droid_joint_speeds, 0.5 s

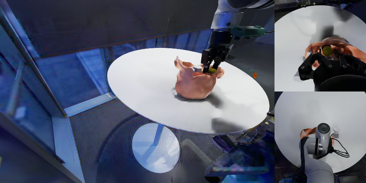R joints -3 17 -1 -130 7 136 0, 487 -33 104, -17 7 -98, 17 98 4, 59. Camera 293 508 342, 64 -44 -63, -54 -84 3

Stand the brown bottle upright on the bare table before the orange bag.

[-0.02, 0.00, 0.02, 0.00, 0.00, -0.01, 0.00, 1.00]
